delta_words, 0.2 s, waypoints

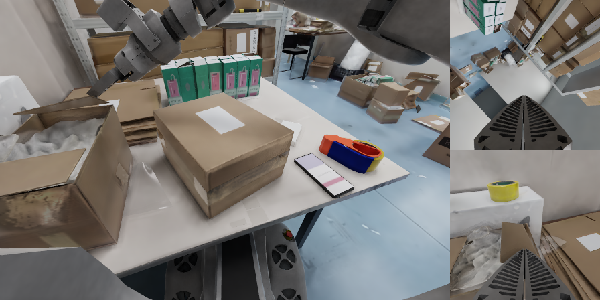R -315 162 422, -85 52 -6, -4 5 100, 0. L -77 -188 654, 58 5 81, -58 -67 46, 0. Base. Camera 1162, -1 63 78, 100 2 0

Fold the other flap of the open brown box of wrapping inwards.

R right 2 down 16 near 10 tipaway 0 L right 1 tipaway 0 B500499500
